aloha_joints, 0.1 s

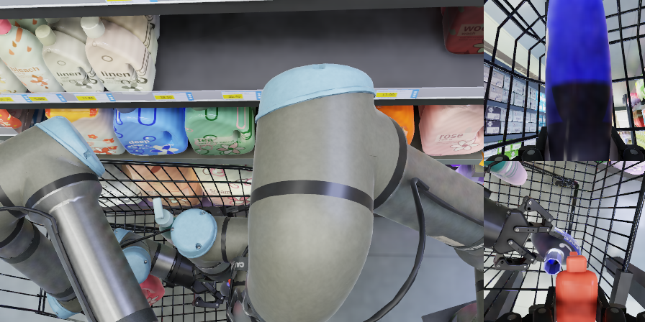R joints -20 -133 -125 -18 91 73, 278 59 -323, -3 -11 -99, -7 -99 11, 35. L joints -76 -174 -107 -45 52 340, 286 73 -518, -48 -75 -45, 83 -55 3, 53. Camera 4 -7 860, 40 -1 -92, -27 -96 -10
[-1.334, -3.042, -1.875, -0.791, 0.905, 5.931, 0.60, -0.357, -2.317, -2.177, -0.322, 1.586, 1.282, 0.41]

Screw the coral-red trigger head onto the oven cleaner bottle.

[-1.334, -3.047, -1.869, -0.789, 0.906, 5.931, 0.16, -0.357, -2.317, -2.177, -0.322, 1.586, 1.282, 0.00]
